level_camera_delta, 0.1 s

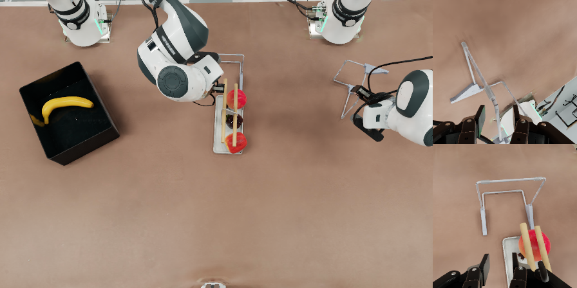R -38 869 513, 19 86 47, 98 -13 -16, 34. L 471 903 509, -12 70 71, -81 -48 34, 40. Camera 1044, -1 94 34, 100 1 0

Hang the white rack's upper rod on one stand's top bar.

R521485476463498495500 L500500500500500500499
